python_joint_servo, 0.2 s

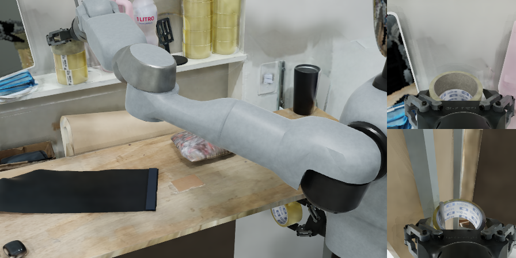R joints -107 72 12 92 93 15 -54, 307 -153 -96, 96 20 22, 24 -9 -97, 102. L joints -35 -71 68 -39 -105 33 -9, 916 105 321, 88 -23 -42, -26 -97 0, 101. Camera -268 845 739, 60 -65 -46, -73 -68 0
right.servo_j([-1.871, 1.265, 0.214, 1.607, 1.617, 0.262, -0.934])
right.gripper.move(0.102)
left.servo_j([-0.612, -1.246, 1.195, -0.677, -1.827, 0.569, -0.153])
left.gripper.move(0.101)

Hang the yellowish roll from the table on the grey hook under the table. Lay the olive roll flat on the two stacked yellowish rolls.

right.servo_j([-1.904, 1.260, 0.217, 1.594, 1.624, 0.267, -0.980])
left.servo_j([-0.633, -1.174, 1.179, -0.804, -1.854, 0.577, -0.223])
left.gripper.move(0.102)
